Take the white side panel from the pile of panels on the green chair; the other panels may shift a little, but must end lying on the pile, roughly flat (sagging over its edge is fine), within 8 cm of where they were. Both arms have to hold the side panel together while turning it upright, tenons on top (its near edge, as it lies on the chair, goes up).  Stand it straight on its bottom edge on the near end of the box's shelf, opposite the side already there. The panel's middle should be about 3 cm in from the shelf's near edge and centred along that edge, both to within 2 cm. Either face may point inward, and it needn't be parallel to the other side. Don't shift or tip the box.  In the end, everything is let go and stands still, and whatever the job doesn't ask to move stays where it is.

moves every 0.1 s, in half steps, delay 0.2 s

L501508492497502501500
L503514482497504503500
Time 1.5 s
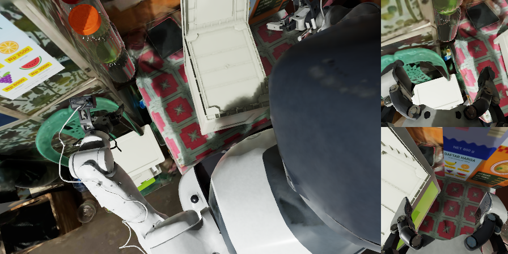C579 R579671379443557559573501569121e660672291 L428698306487556581599499517120e483690197

L504526467493508506500
L505532459492510510500
L508544445490510511500
L509552435487512512500
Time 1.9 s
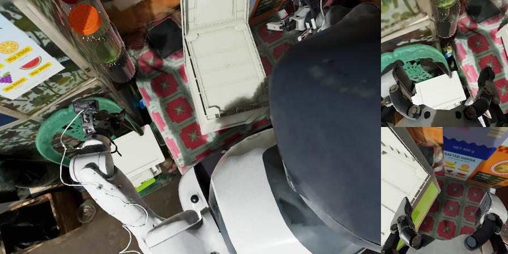C579 R579671379443557559573501569121e660672291 L429702301488559580599504512120e485689192

L510562422484516515495
L510570414483520517495
L513580402480520518495
L514586394479520518500e498440401
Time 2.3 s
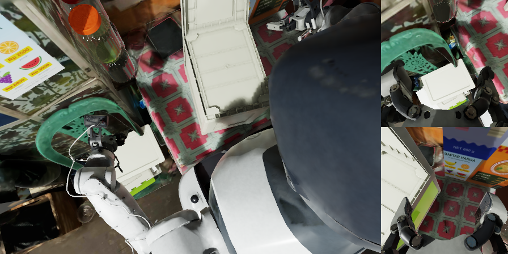C579 R579671379443557559573501569121e660672291 L431716285491566575598518496116e487683177

L515590397479522518500e486428401
L517596396475524521500
L521600403477524517495
L517600408477522517495e472438449
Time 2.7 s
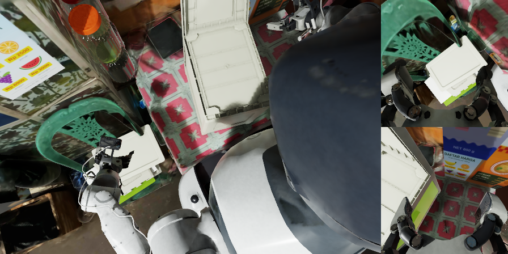C579 R579671379443557559573501569121e660672291 L433730268490573567593531480114e487674164

L512604415479522518495e461442460
L516610416477524517500
L514614422477522517500
L511614429479522518500
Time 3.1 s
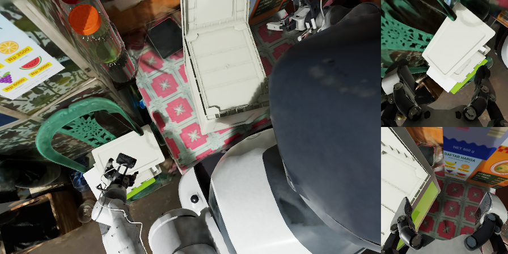C579 R579671379443557559573501569121e660672291 L435754249489582556581540458108e482665157

L512618434479524518495
L510618440480524518495
L508612445481520516495
L506606449482518515500
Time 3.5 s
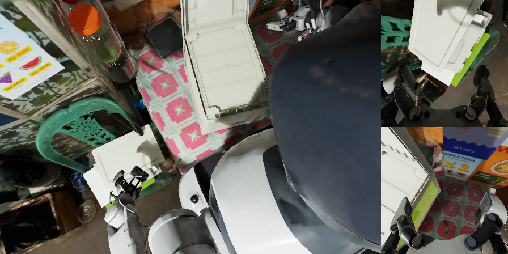C579 R579671379443557559573501569121e660672291 L436777236485588546567543439104e479666160

L505590459486518514500
L506582462487514512500
L505568470488512508500
L505556476491510507500
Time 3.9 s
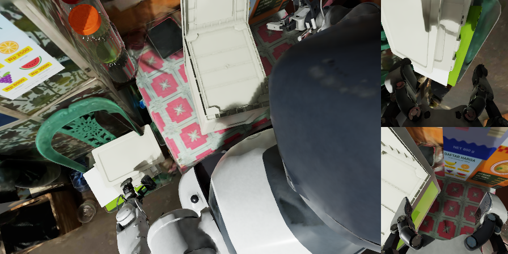C579 R579671379443557559573501569121e660672291 L437795227480590538554543427102e477672166

L500540483493508506500
L503532486494504504500
L502516494
L503504499
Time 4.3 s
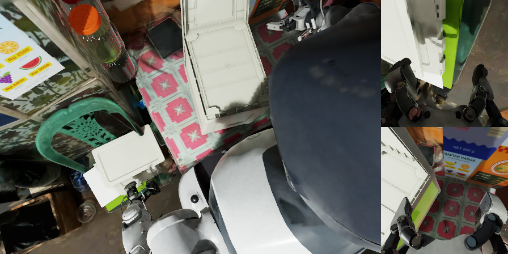C579 R579671379443557559573501569121e660672291 L437802224479591535549541423102e478676170

hold
hold
L496510505500502500495
L493520508500500500495
L488530515
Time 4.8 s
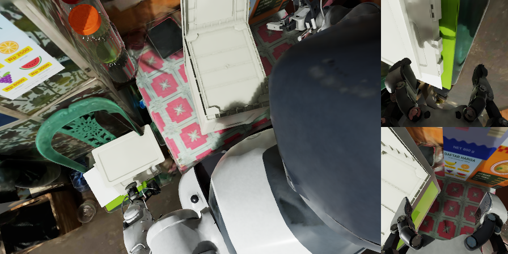C579 R579671379443557559573501569121e660672291 L437804223478591535548541423101e478677172

L487538519
L483534522
L485526524
L483514530
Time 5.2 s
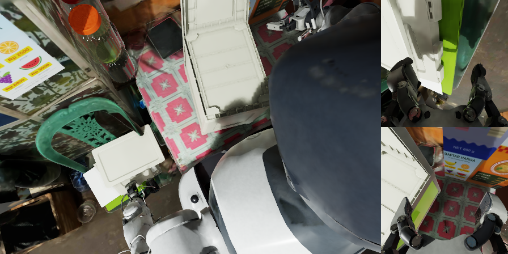C579 R579671379443557559573501569121e660672291 L434810226478591535549541423098e477681179

L482506532
L480502531
L483502530
L486502527
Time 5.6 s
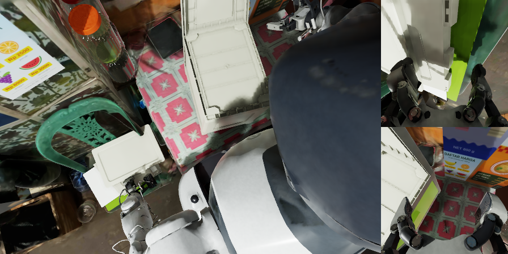C579 R579671379443557559573501569121e660672291 L430812232478591535549541423098e475684186

L489502524
L497502514502500501495
L504502508502500501495
L506502500502500501494
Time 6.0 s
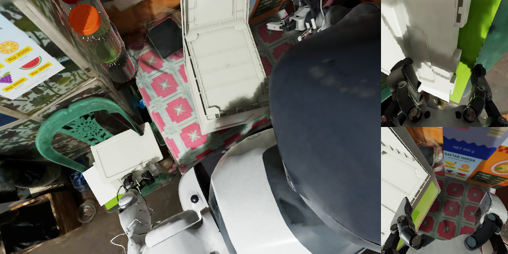C579 R579671379443557559573501569121e660672291 L428813235478591535549541423095e474685190

L507502498502502501494
L508502495500502500494
L510502495501500498494
L511502493501500498494
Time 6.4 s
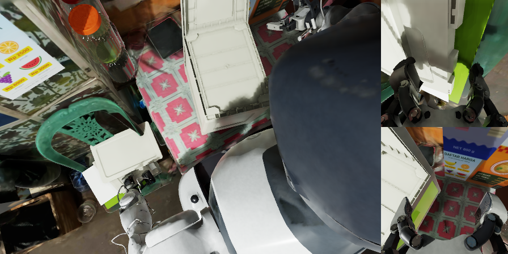C579 R579671379443557559573501569121e660672291 L429813235478591535548542423089e475685190

L512502490500500500494
L516504485498500499494
L520504480499500497494
L527506474499500497494
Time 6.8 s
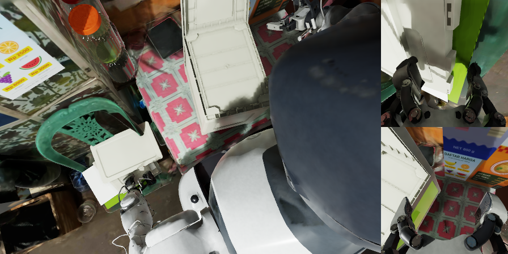C579 R579671379443557559573501569121e660672291 L430813234477590536548543423082e476685188

L532506465498500499495
L535506462
L537506463
L537506465
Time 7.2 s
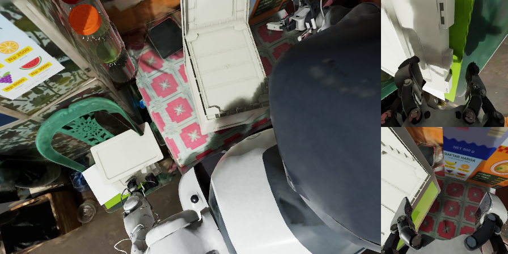C579 R579671379443557559573501569121e660672291 L435812230477590537548544424078e478684184

L537508463
L537508463
L537506463
L537506463
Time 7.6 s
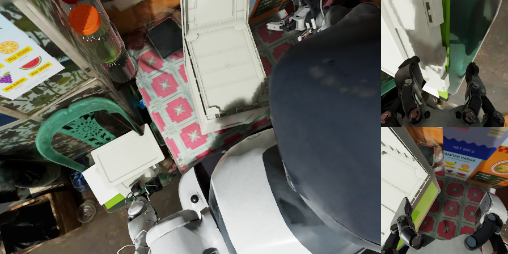C579 R579671379443557559573501569121e660672291 L439812226476590537547544424078e480683180

L537508463
L537508463
L537506465
L530506471495500496500
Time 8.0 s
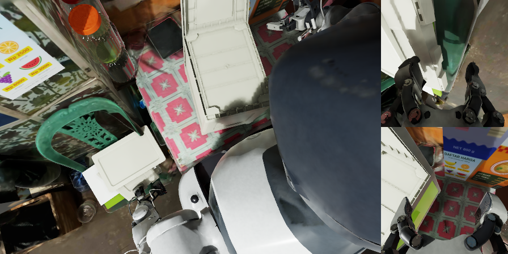C579 R579671379443557559573501569121e660672291 L443812222476590537548544424078e482682177

L524506475
L523506479
L520490482499500497505
L516474487499500497505
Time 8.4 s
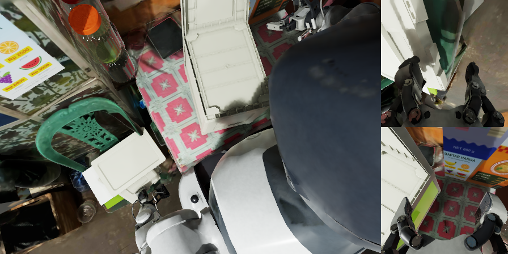C579 R579671379443557559573501569121e660672291 L447813218477590536548543423078e483681174

L506480489
L499492497
hold
hold
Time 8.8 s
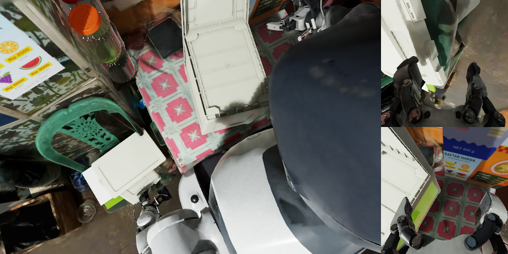C579 R579671379443557559573501569121e660672291 L449810216478591536548542423082e484679170

L496500505500496504500
L494502511505492508500
L496504522509488510500
L494506521510486514500
L492506527512486515495
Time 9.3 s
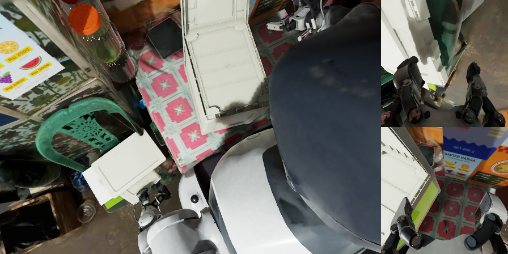C579 R579671379443557559573501569121e660672291 L448810218472589537550546427082e486680172

L494508523510486514495
L491506524510486514494
L493506525510486514500
L491506524510486514500
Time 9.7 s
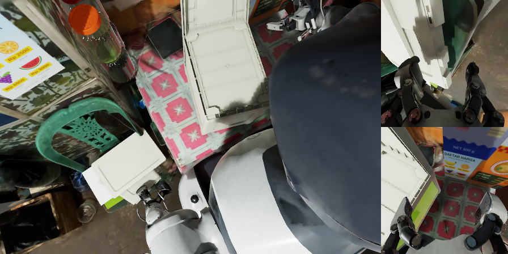C579 R579671379443557559573501569121e660672291 L446811223457581540551559437076e491685178

L493506525510486514500
L493506525510486514500
L493508525512486515500
L492506521508488512494
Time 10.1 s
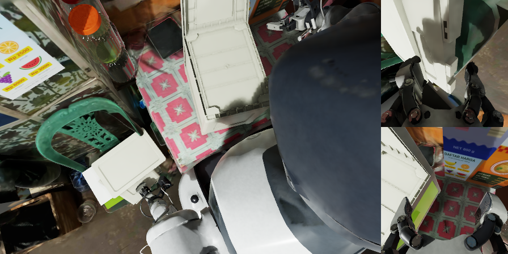C579 R579671379443557559573501569121e660672291 L444811227446573541550568446075e494688185

L496506518505492508494
L491504518504496506500
L489506517
L491498512
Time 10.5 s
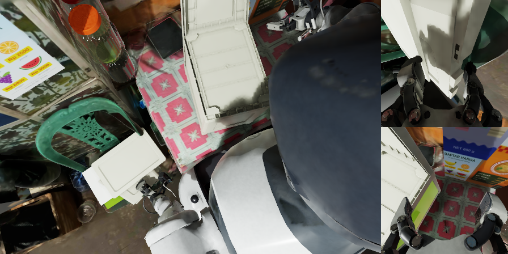C579 R579671379443557559573501569121e660672291 L443812231438567541548574453070e495692194

L498490506
L501482498500500500493
L501478496500500500493
L502474501500502500491
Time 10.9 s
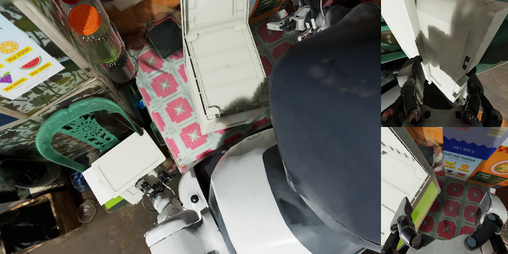C579 R579671379443557559573501569121e660672291 L442811232438567540549574453068e495691193

L501474503500502500494
L501470503502502501491
L501466503504500501494
L499460504503500503489
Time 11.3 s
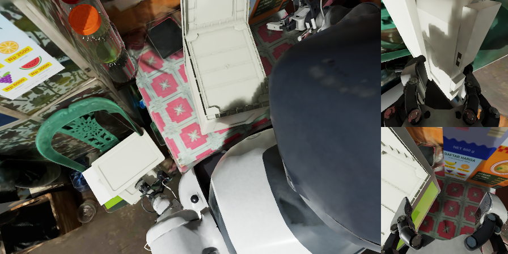C579 R579671379443557559573501569121e660672291 L442806232438567540549573453057e497688184

L496456505505500504492
L493454508506502507488
L491452507506502507492
L488452508507500509489
